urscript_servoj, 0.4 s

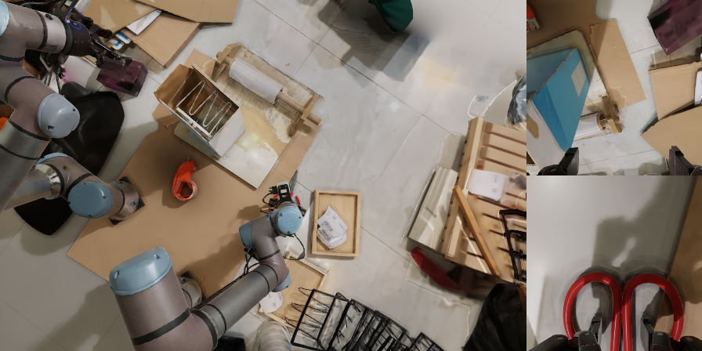R joints 79 -70 124 -150 -83 -48, 526 -157 12, 14 10 -99, -60 80 0, 42. L joints 109 -114 107 -111 -99 17, 372 450 427, 49 1 -87, -3 100 0, 88. Camera 453 -96 1204, 5 7 -100, 82 -57 0
servoj([1.3720, -1.2297, 2.1680, -2.6141, -1.4451, -0.8319]) # right
rq_move(134) # right
servoj([1.9083, -1.9880, 1.8710, -1.9364, -1.7205, 0.2883]) # left
rq_move(0) # left

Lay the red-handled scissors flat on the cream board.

servoj([1.3737, -1.2396, 2.1631, -2.5992, -1.4451, -0.8304]) # right
